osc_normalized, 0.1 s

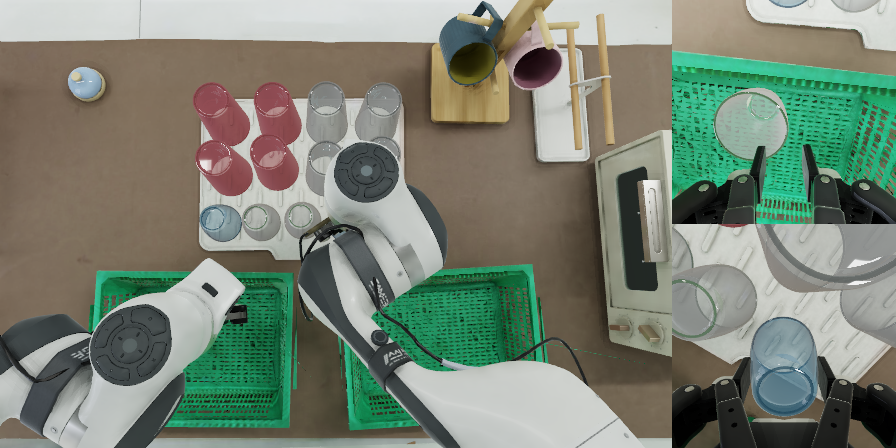R 549 -52 81, -1 1 -100, 56 -83 -2, 60. L 383 177 128, -2 4 -100, 9 -99 -5, 32. Camera 453 -16 879, 11 -2 -99, -1 -100 2

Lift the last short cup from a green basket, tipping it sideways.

[0.002, 0.009, -0.003, 0.000, 0.000, 0.000, 0.53, 0.000, 0.000, -0.003, -0.001, -0.007, 0.000, 0.28]
